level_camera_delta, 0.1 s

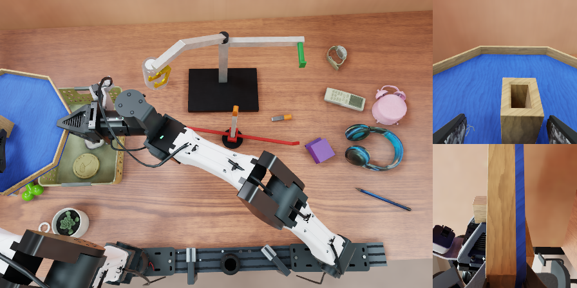R -335 618 250, -100 0 -3, 0 100 0, 18. L -475 587 221, 15 24 96, 99 3 -16, 59. Camera 895, -1 95 32, 100 1 0

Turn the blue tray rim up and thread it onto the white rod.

R500503500500501499482 L507497508499500498501
